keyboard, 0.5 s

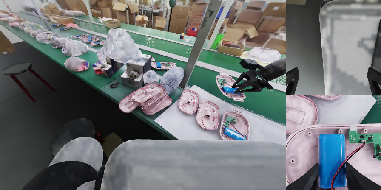R 437 319 345, -49 86 11, 23 1 97, 34. L -137 862 86, -2 100 5, 100 2 -3, 89. Base. Camera 413, 0 72 69, 100 0 0

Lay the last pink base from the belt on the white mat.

R> d13 r3 s139 i1 e13 j1 x11
